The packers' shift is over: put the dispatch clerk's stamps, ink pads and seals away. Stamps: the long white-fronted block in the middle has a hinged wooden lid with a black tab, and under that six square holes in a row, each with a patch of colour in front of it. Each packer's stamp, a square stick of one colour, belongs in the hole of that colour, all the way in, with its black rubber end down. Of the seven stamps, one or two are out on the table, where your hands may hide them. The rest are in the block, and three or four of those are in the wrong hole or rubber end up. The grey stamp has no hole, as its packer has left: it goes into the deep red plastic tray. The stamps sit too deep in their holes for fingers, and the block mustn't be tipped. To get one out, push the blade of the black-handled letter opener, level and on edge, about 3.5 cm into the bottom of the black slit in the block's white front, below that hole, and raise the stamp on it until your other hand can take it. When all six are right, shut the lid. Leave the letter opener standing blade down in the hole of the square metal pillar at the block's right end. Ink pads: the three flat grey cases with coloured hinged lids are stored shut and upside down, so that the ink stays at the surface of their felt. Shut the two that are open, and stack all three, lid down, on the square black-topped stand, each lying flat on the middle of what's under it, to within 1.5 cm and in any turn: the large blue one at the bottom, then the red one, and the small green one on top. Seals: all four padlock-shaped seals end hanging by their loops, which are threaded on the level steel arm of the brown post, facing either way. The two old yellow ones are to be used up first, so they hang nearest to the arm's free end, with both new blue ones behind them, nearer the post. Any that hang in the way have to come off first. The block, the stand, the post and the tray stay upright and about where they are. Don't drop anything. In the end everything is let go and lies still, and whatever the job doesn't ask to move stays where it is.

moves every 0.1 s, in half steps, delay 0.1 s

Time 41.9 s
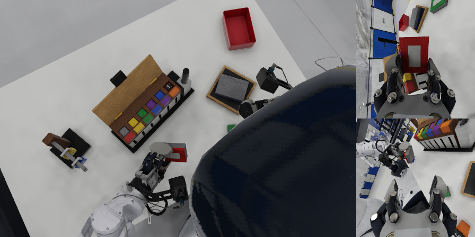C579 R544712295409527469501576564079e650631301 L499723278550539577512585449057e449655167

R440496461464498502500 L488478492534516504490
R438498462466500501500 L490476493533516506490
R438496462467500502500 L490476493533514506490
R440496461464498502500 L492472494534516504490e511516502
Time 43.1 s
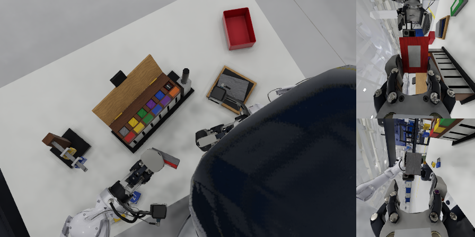C579 R516710279408504462499599512079e629649304 L495710274569500572500600500057e451658169

R480500486488500499500 L498498503
R485502487493500500500 L501498503
R485500490492500502500 L501496503
R487500491492500502500
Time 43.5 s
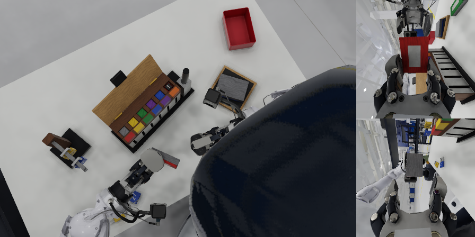C579 R513710277407501462499600505079e628652303 L495710275570500572500600501057e451659169

R487498491493500500500 Le508508496
R487498491493500500500e498516489 Le508510496
R491498492e501514488
R498500496
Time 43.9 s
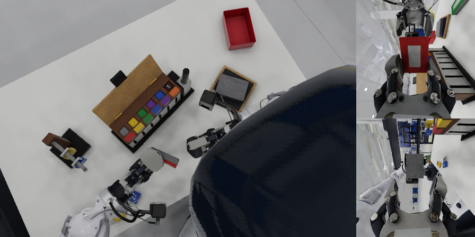C579 R510710276407499463499600500079e626654302 L495710275569499572500600501057e452659168

R501502496
hold
hold
hold
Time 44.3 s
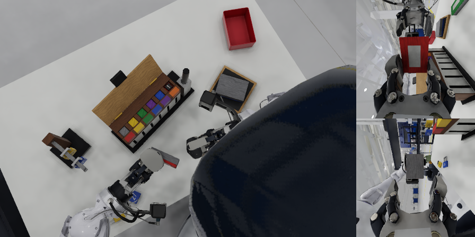C579 R510710275407499463499600500079e627655301 L495710275569500572500600501057e452659168

hold
hold
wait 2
R483500493
R470502487
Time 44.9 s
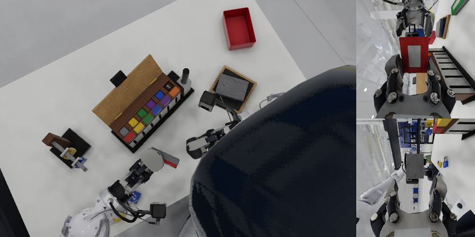C579 R510710275407499463499600500079e626655301 L495710275569500572500600501057e452659168

R469500486497500501500
R483500493
R486498495
R483500496
